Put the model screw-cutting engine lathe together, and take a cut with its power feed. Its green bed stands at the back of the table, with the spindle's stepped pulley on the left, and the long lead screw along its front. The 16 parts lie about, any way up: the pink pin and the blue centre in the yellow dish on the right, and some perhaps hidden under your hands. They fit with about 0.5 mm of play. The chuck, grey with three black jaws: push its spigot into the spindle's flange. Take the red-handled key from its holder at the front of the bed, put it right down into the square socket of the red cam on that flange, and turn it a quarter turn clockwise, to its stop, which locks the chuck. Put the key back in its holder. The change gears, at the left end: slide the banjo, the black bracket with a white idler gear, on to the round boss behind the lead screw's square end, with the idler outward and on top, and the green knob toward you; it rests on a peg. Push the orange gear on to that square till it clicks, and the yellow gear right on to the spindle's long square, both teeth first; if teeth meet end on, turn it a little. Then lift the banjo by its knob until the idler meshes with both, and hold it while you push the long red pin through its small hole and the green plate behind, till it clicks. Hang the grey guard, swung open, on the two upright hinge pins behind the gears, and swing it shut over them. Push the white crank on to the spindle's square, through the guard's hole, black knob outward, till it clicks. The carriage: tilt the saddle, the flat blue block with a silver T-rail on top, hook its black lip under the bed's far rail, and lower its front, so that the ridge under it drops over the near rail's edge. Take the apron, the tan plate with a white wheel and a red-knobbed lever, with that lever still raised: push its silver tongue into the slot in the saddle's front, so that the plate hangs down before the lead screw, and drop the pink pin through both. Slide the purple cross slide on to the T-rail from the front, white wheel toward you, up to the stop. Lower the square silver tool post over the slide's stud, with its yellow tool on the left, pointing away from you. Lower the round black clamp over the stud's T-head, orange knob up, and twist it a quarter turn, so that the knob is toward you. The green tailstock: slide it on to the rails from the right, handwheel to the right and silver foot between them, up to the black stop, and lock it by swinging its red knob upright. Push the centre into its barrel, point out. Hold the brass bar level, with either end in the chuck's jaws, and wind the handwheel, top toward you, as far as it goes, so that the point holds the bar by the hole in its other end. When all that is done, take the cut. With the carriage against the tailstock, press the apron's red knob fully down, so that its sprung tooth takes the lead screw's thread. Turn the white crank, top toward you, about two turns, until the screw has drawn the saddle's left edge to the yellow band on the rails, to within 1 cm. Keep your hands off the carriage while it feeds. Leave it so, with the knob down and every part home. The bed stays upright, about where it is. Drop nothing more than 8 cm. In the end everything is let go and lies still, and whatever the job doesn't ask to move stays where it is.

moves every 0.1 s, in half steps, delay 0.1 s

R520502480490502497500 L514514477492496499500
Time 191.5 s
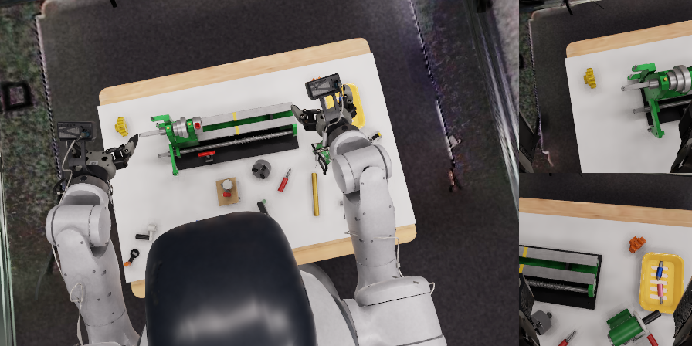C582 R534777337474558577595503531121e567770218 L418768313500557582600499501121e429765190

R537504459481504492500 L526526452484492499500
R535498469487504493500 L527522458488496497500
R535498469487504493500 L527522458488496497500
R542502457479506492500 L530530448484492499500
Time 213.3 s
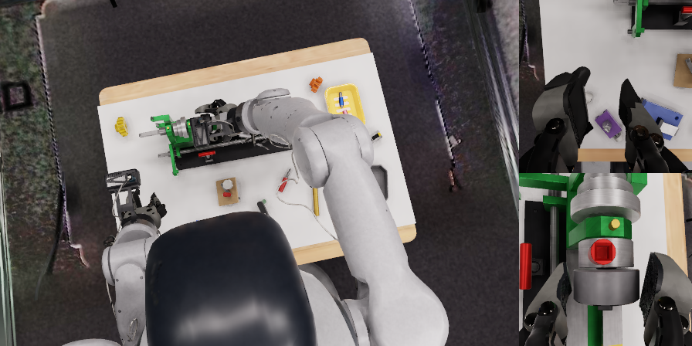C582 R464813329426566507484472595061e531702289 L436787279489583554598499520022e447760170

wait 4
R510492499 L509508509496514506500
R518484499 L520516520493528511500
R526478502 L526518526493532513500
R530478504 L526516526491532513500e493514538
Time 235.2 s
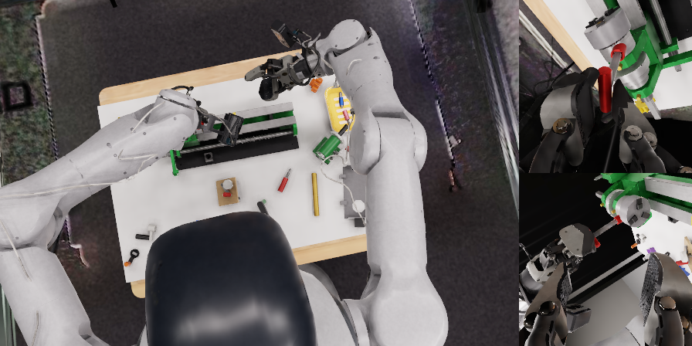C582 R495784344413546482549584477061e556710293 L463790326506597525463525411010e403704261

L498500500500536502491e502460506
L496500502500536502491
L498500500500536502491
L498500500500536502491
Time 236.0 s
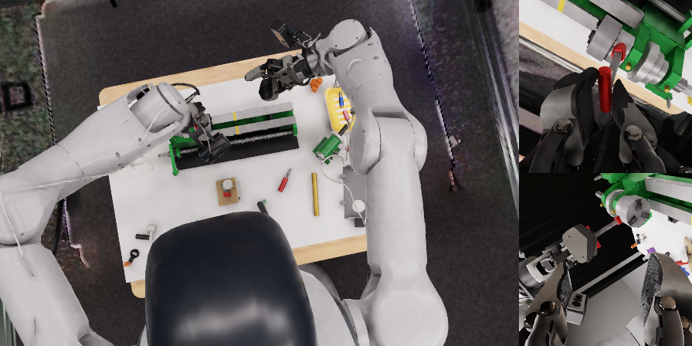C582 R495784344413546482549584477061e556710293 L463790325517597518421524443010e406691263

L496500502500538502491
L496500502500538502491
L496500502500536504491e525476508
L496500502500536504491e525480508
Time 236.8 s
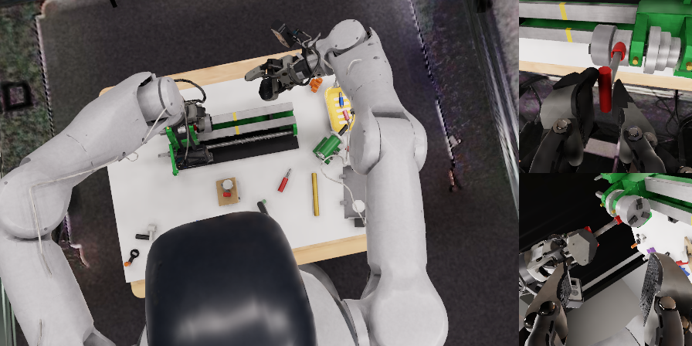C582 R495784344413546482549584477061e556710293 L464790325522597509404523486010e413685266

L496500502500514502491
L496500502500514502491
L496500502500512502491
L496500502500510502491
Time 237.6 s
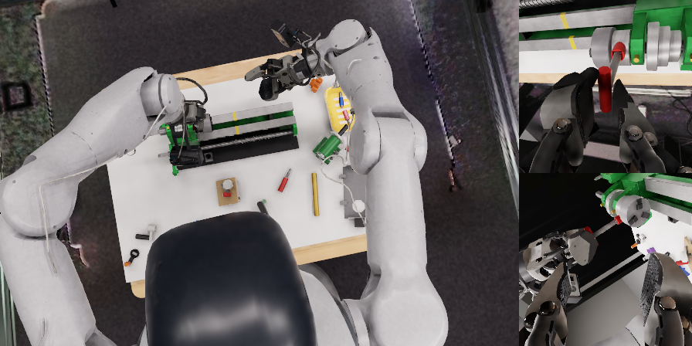C582 R495784344413546482549584477061e556710293 L464790325522597505403522498010e415684266

hold
hold
L498488500500490500491
L496476502502478500491
L498462500502474500491
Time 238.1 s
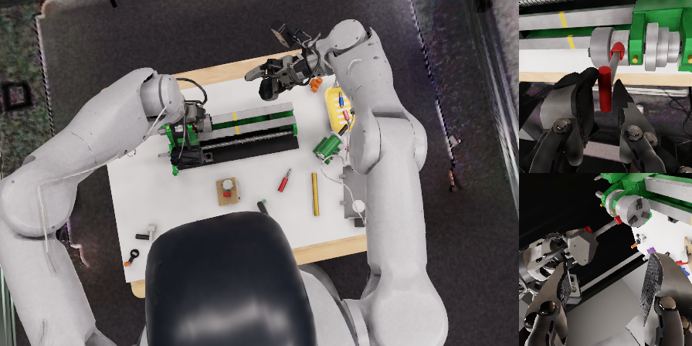C582 R495784344413546482549584477061e556710293 L463790325521597506403522494010e414684266

L504454502502476498491
L506468495500472498491
L507478493498466498491
L509486489498464498491
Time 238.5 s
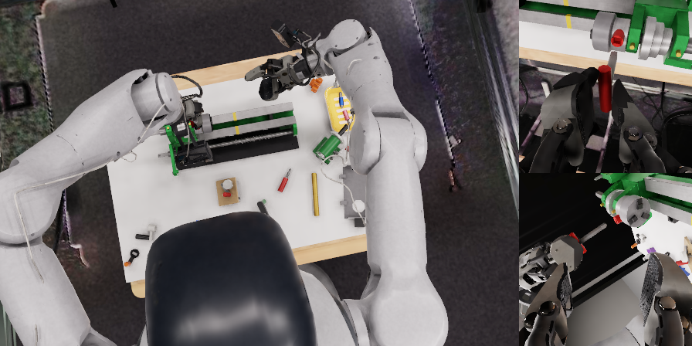C582 R495784344413546482549584477061e556710293 L463783325519597511406522473009e410681264

L507490487500464498491
L509500483498464496491
L510504481498462496491
L510508481498462498491e500496500
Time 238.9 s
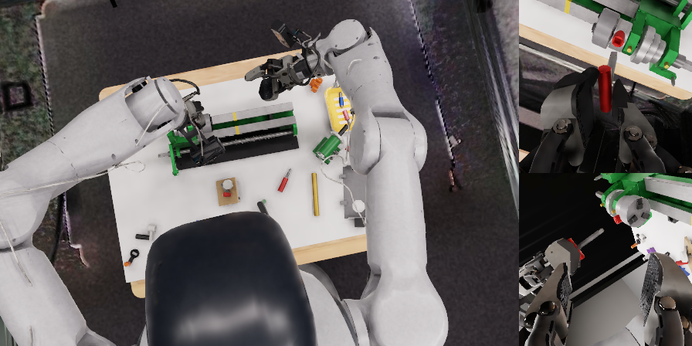C582 R495784344413546482549584477061e556710293 L463781323516597517417522448009e406682262

L512512479498464498491e510484503
L501514482500466502491
L504518480498464500491
L508524477496464498491
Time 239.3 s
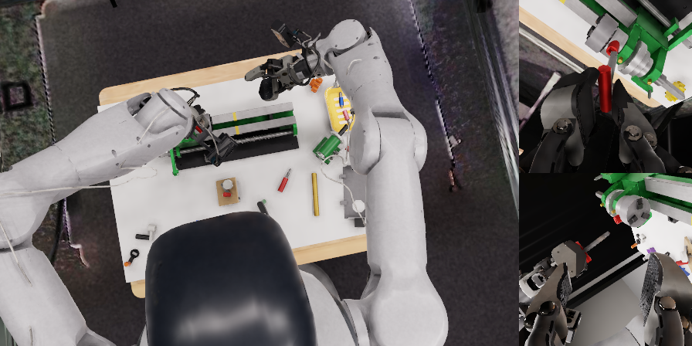C582 R495784344413546482549584477061e556710293 L464783321512597521435523427009e406682262

L508526477498464498491e513502507
L508528477498464500491e515502507
L502530478498464502491
L506536478498464500491
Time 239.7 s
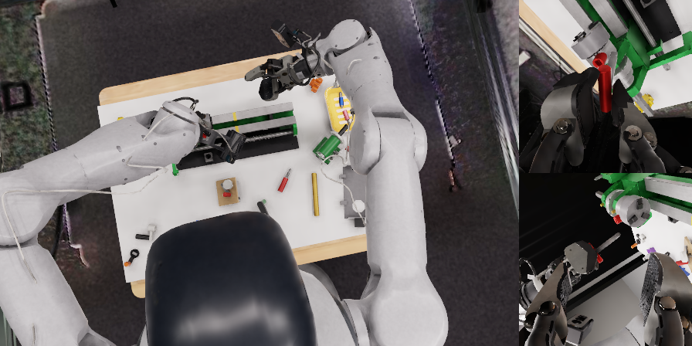C582 R495784344413546482549584477061e556710293 L465788318507597523459524412009e408684263

L508540477496464500491
L508542479496464498491
L506546480496464498491
L506552480496464500491
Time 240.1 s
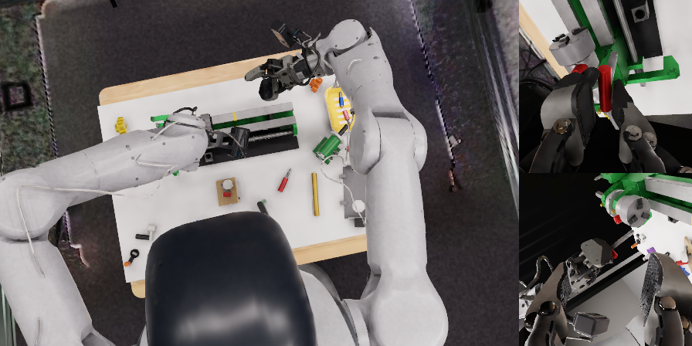C582 R495784344413546482549584477061e556710293 L466796315501597524485524404009e410690265

L507556483498464500491
L505554484498468498491e510556503
L503548486496476498491e506550498
L503540490496480498491
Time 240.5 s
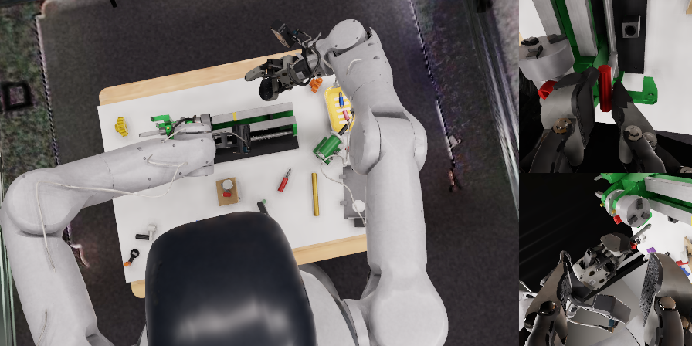C582 R495784344413546482549584477061e556710293 L466806313495597523509523403009e413699266

L505528492498484500491
L505522492498492500491
L504520494
L500518496
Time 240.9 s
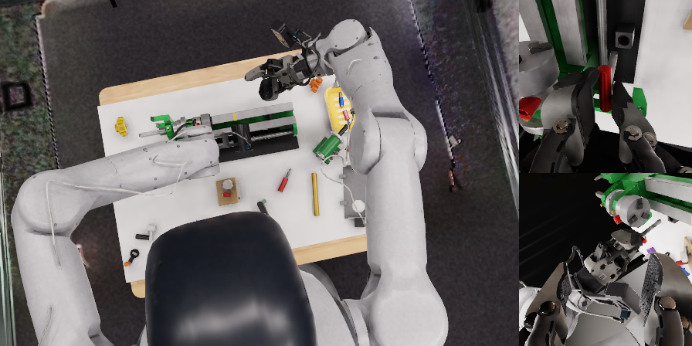C582 R495784344413546482549584477061e556710293 L466812312494597522517523404009e414704266

L500518496
L500518496
L500516494
L500512494
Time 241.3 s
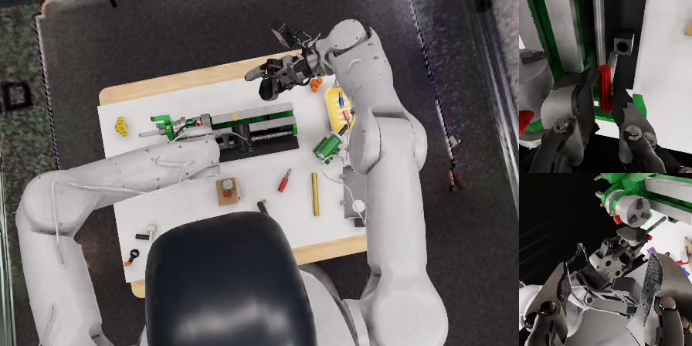C582 R495784344413546482549584477061e556710293 L466815312494597522518523404009e415706266

L500508496
L500504496
L500502496
L500502496
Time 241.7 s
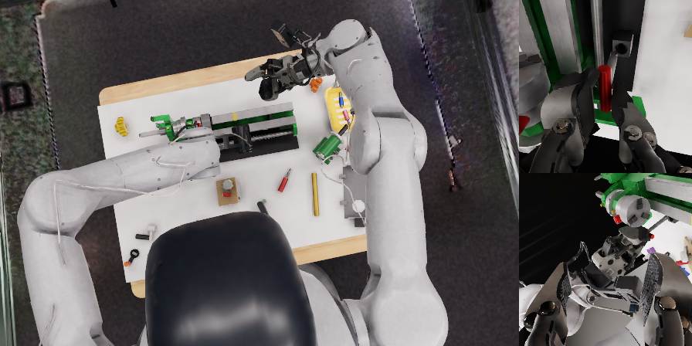C582 R495784344413546482549584477061e556710293 L466816312494597522518523404009e415707266

L500502496
L500502496
L500502496
hold
L500504496494504496491
L500506496489506493491
L496506502494502496491
L498506506
L500508502
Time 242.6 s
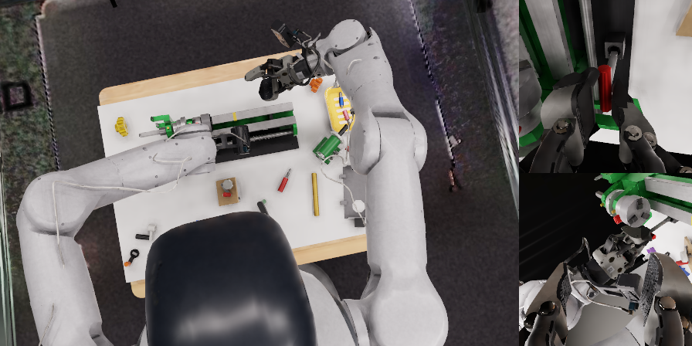C582 R495784344413546482549584477061e556710293 L466817311498599517515517403009e415707266

L500508502
L500512500
L498516500
L498510500
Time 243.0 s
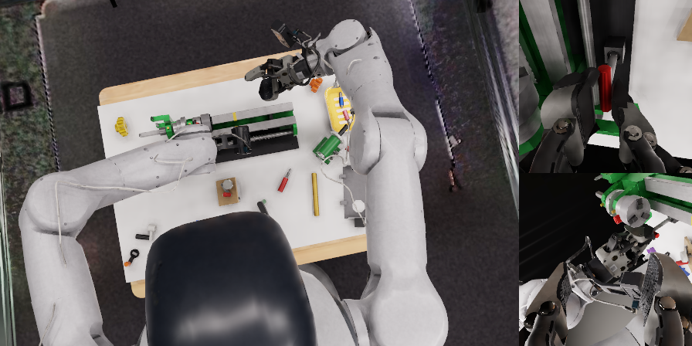C582 R495784344413546482549584477061e556710293 L467819311498598517515517403009e415708266

L498510500
L498514500
L498512500
L498508500
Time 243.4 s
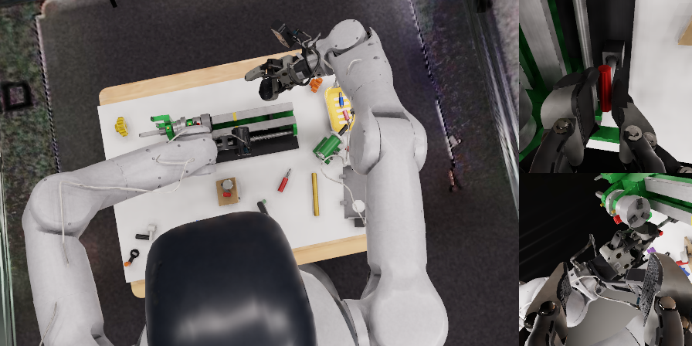C582 R495784344413546482549584477061e556710293 L467821311498598517515517403009e416710266

L498506500
L498506500
L498508500
L498506500
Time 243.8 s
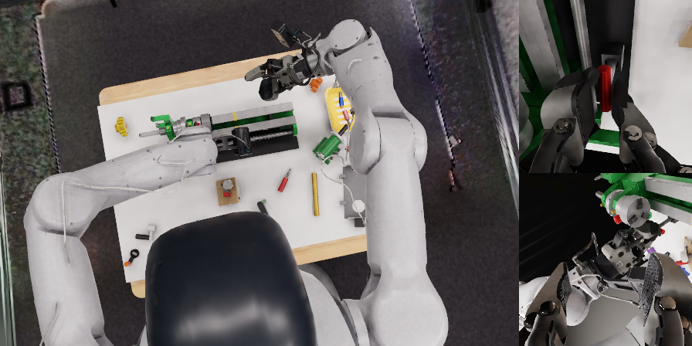C582 R495784344413546482549584477061e556710293 L467822311498598517515517403009e417711266

hold
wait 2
L498500502500500500514
L498500502500500500508
L498500500500500500505
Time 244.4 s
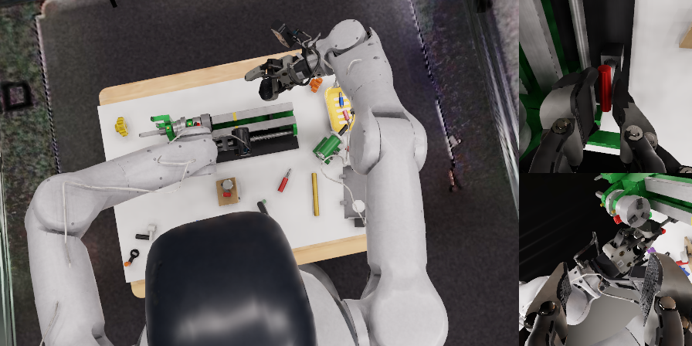C582 R495784344413546482549584477061e556710293 L467823311498598517515517403014e417711265

hold
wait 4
L502476498
L502452494
L506444495502508500500
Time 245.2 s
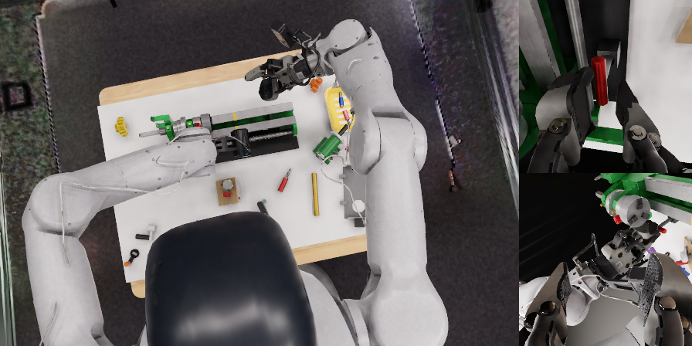C582 R495784344413546482549584477061e556710293 L466821310498599517515517403017e416709265

L511448491504516500500
L520462482506526500500
L524472474508534503500
L529482462508536503500
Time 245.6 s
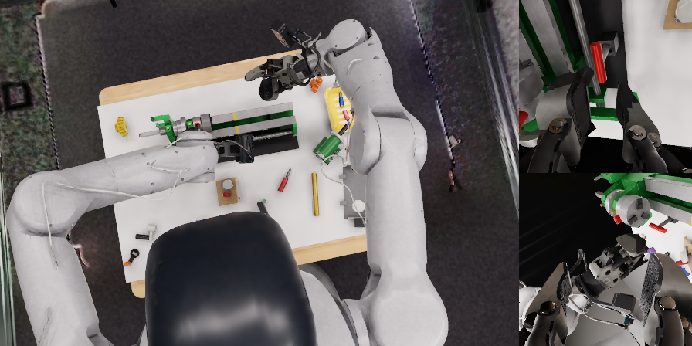C582 R495784344413546482549584477061e556710293 L469812307500598520501520402017e413703266

L533484461508536503500e496490500
L540490455508536503500e502496500
L544494451506536500500
L547500446506536500500
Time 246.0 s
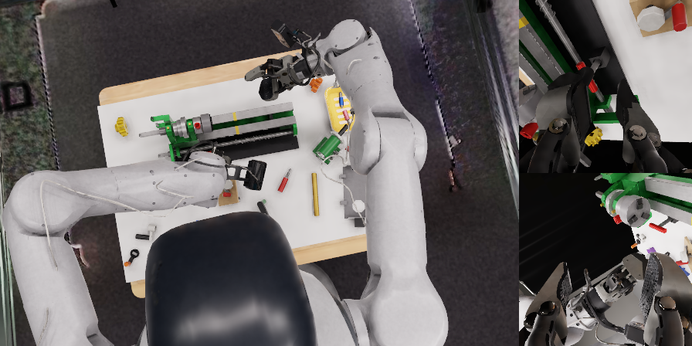C582 R495784344413546482549584477061e556710293 L477809299504597526475526407017e413700266

L544500447508536503500
L547504444508538503500
L547506444508538503500
L545508445506536502500
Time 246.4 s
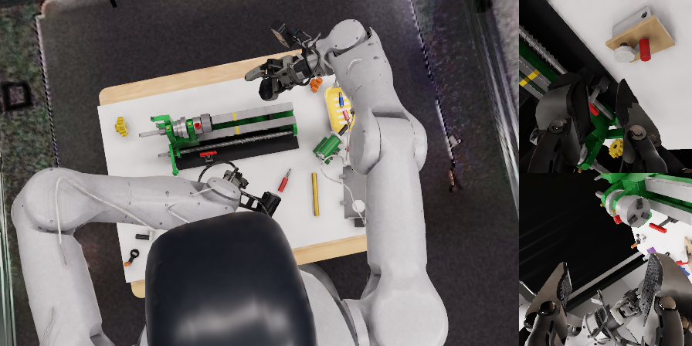C582 R495784344413546482549584477061e556710293 L486810288510595529451530418017e418700267

L544510447506536502500e528516504
L542516449508536503500e528522504
L542520447506536500500
L536526451506536502500
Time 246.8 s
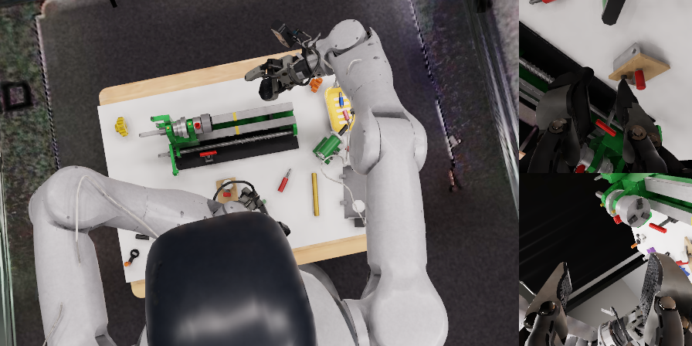C582 R495784344413546482549584477061e556710293 L495812278517594531431534436017e424703269

L529528460506534502500
L516520475504522502500
L511520487504518502500
L513524487506520502500
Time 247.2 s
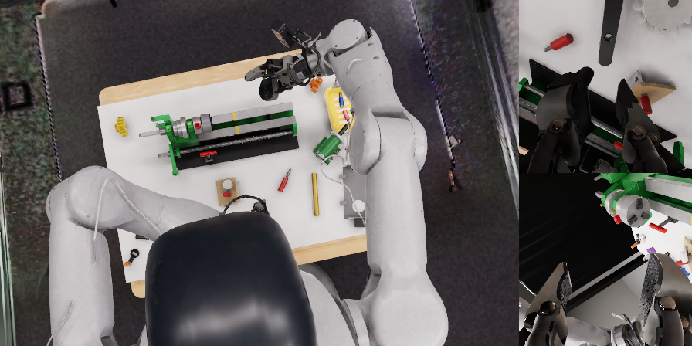C582 R495784344413546482549584477061e556710293 L501816271522593530419535453017e430705269

L511526485504520502500
L505516490502512500500
L502514502e498516498
L504514504
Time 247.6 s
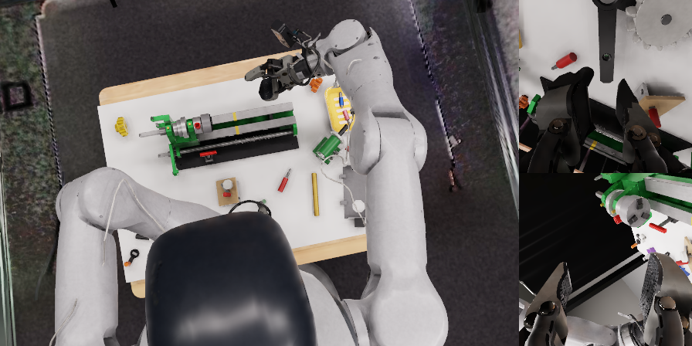C582 R495784344413546482549584477061e556710293 L502820268525592530414536463017e433707269

L506514504
L505514506
L505514506
L504514506
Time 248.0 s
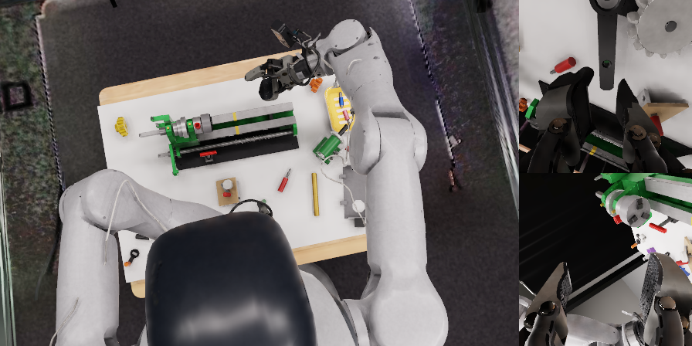C582 R495784344413546482549584477061e556710293 L503823269525592530414536463017e433710269

L502510502e494516496
L500504500e492512497
hold
L504498504
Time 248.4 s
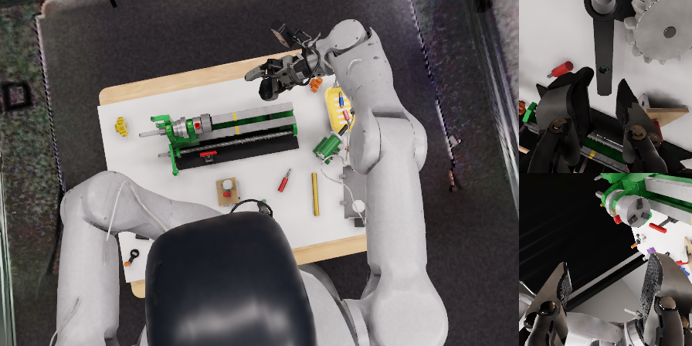C582 R495784344413546482549584477061e556710293 L503825269525592530414535463017e433712268

hold
hold
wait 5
L500506502500502500511
L502512502500502500511
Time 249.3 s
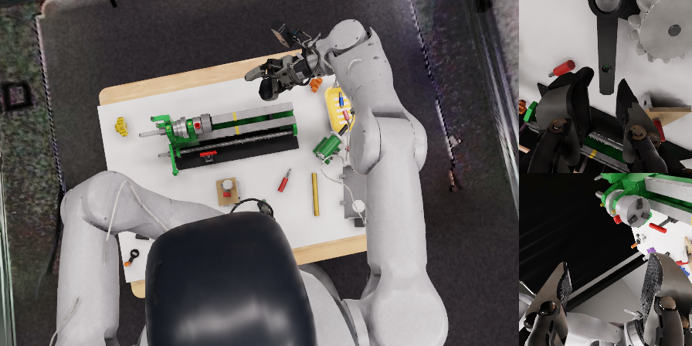C582 R495784344413546482549584477061e556710293 L504825270525592530414536463019e433712268

L502514504498502500507
L502514502
L500514506
L502516502500502502500
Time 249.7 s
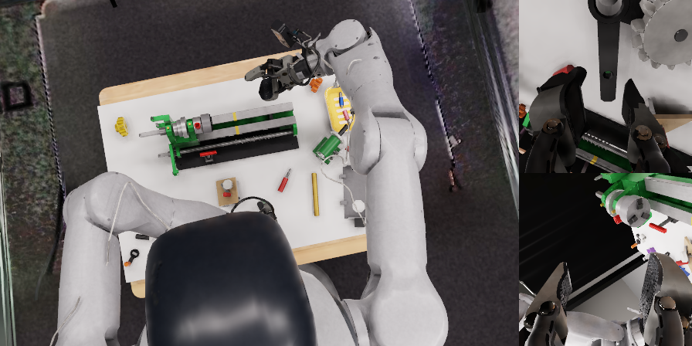C582 R495784344413546482549584477061e556710293 L505827271526592529414536464027e434713268

L502516504
L502512502500504500500e490518495
L500512504e489518493
L502512504
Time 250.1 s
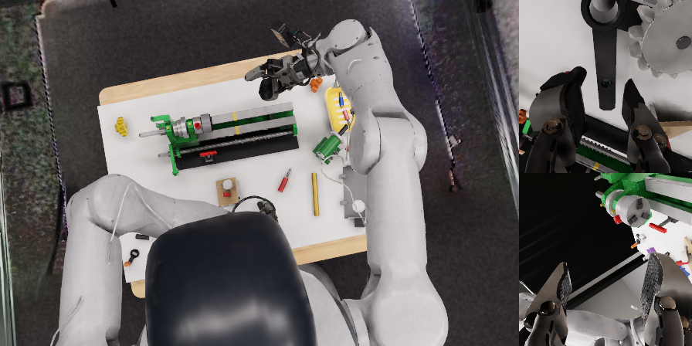C582 R495784344413546482549584477061e556710293 L505830271526592529413535466027e434715267

L504512504
L502508502
L502510500
L502512502
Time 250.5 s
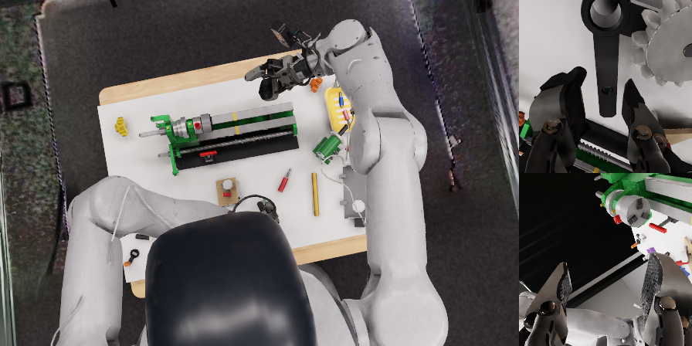C582 R495784344413546482549584477061e556710293 L506832272526592528413535465027e434717266

L502512502e495516494
L500510502e493516493
L500506500
hold
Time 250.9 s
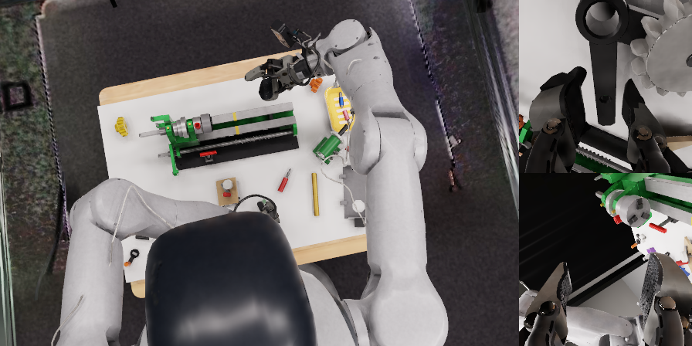C582 R495784344413546482549584477061e556710293 L506834273526592528413535465027e434720266

hold
hold
L500500500500500500472
L500500500500500500472
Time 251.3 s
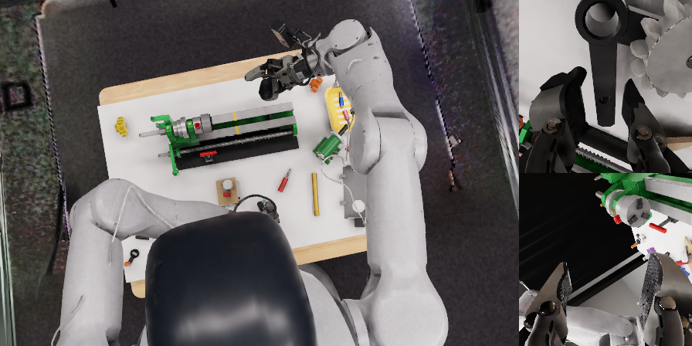C582 R495784344413546482549584477061e556710293 L506834273526592528413535465022e434720265

L500500500500500500484
L500500500500500500484
L500500500500500500484
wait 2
L500486500
L500470500
L502460502
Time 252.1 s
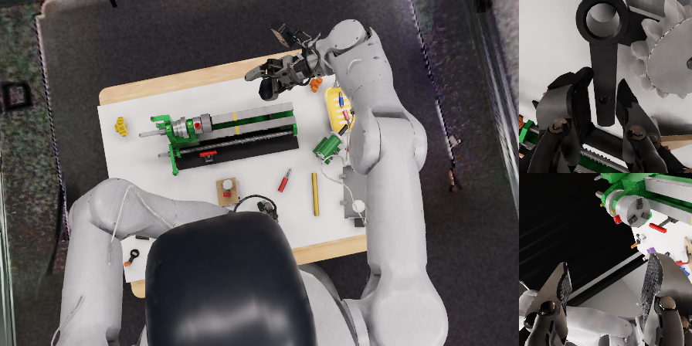C582 R495784344413546482549584477061e556710293 L506832272526592528413535465017e434719266

L500460504
L500476502
L500490502
hold
